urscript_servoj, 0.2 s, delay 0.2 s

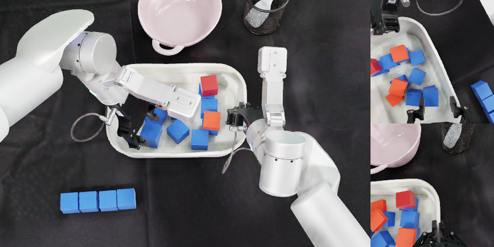R joints 17 17 -29 -99 67 45 -55, 505 -114 64, 65 8 -76, -4 -99 -14, 4. L joints -95 20 121 -66 -39 7 -60, 462 68 105, -14 -32 -94, -92 40 0, 44. Camera 91 22 1110, 35 -2 -94, -6 -100 0
servoj([0.2926, 0.2983, -0.5147, -1.7342, 1.1610, 0.7796, -0.9512]) # right
rq_move(241) # right
servoj([-1.6665, 0.3465, 2.1154, -1.1567, -0.6765, 0.1160, -1.0416]) # left
rq_move(97) # left

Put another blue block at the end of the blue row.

rq_move(255) # right
servoj([-1.6491, 0.2921, 2.1129, -1.0575, -0.6701, 0.0580, -1.0841]) # left
rq_move(93) # left
